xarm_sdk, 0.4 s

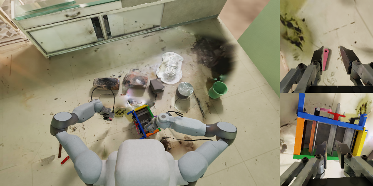R 324 -72 269, 16 26 -95, 74 61 29, 19. L 409 254 84, -11 -27 -96, -96 27 4, 31. Camera 46 15 1509, 41 -2 -91, 0 -100 2
right.set_servo_cartesian([323.8, -72.5, 268.5, 163.0, -5.7, 131.3])
right.set_gripper_position(157)
left.set_servo_cartesian([409.5, 253.6, 84.5, 177.9, -17.0, -105.2])
left.set_gripper_position(260)

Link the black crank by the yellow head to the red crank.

right.set_servo_cartesian([323.6, -72.3, 268.4, 163.1, -5.6, 131.3])
right.set_gripper_position(164)
left.set_servo_cartesian([424.3, 276.0, 73.9, 179.8, -7.4, -113.9])
left.set_gripper_position(272)
